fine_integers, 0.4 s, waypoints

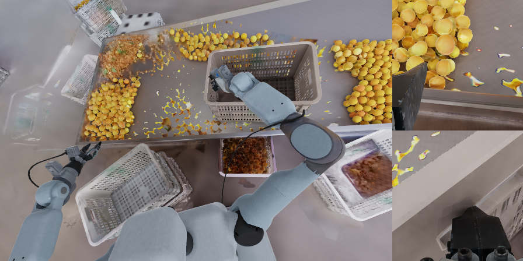R 680 -270 622, 68 36 -64, 47 -88 1, 0. L 514 403 718, 82 -14 -56, -17 -98 0, 65. Camera 90 -238 1429, 39 14 -91, -25 -94 -25
68032,-26963,62160,-25994,-6638,-12169,0,51377,40276,71755,26949,-2377,14303,6498

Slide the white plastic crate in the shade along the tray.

68840,-20469,62047,-25725,-6962,-12025,0,51380,40283,71768,26965,-2379,14292,6584
